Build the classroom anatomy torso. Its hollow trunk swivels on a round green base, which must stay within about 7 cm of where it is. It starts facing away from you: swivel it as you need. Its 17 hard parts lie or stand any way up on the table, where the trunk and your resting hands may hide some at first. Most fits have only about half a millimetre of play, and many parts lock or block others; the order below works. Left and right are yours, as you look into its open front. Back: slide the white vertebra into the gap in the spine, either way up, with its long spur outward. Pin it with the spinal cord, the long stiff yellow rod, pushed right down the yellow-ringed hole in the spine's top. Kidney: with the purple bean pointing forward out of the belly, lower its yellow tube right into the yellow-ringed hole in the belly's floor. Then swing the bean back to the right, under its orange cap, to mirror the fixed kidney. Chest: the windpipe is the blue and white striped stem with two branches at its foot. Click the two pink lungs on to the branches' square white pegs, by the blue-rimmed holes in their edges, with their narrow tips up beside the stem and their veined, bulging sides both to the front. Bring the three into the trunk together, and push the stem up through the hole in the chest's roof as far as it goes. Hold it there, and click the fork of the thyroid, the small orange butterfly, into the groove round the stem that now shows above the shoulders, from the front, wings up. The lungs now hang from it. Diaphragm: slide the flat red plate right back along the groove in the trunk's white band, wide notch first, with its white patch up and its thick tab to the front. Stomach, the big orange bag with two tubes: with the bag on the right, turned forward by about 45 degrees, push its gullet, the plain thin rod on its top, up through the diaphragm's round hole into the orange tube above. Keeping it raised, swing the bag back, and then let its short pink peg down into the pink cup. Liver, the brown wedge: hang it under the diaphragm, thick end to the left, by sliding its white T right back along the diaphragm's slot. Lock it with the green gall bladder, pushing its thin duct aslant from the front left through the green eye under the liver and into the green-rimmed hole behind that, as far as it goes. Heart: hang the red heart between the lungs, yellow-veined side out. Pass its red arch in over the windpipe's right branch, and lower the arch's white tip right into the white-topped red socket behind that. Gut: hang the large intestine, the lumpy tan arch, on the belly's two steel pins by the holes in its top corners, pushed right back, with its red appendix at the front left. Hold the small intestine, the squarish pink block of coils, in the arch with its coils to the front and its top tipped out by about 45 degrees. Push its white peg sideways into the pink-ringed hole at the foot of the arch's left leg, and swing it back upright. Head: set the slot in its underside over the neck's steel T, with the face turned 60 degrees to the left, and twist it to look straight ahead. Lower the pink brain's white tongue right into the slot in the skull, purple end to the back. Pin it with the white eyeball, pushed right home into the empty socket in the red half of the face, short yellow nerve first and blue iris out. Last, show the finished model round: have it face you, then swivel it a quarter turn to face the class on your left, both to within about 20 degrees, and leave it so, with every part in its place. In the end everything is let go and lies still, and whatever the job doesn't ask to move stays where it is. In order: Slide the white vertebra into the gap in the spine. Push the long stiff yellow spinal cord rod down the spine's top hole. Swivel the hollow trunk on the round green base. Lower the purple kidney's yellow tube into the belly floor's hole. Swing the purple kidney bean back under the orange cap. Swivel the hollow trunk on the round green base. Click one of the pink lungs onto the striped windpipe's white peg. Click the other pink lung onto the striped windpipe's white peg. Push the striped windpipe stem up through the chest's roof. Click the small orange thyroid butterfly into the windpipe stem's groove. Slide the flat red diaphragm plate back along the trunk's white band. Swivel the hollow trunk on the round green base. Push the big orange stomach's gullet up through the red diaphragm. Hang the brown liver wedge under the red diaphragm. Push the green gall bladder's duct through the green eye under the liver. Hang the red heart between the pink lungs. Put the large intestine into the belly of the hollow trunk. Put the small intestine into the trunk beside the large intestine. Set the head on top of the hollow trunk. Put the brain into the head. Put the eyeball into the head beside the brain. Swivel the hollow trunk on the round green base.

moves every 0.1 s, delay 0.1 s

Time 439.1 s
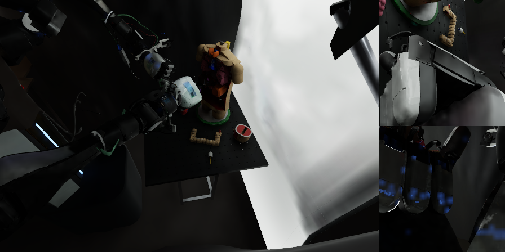C549 R479612385447513584416502446029 L475639446522598502542492410051

R475503507492488499500 L484517530509498507500
R478503507493489499500 L485515529508499506500
R480504508492490498500 L486517529508499507500
R481505508490489497500 L486520529509498507500
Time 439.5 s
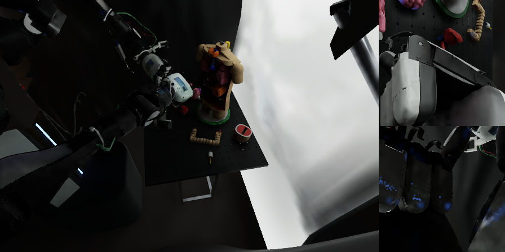C549 R471614387436522574424497435029 L470645457513598513544506410051

R484504508491491496500 L488519526509499506500
R488505508488491493500 L493513514505499504500
R490507509485490492500 L498505504
R495506511485491491500 L499502500
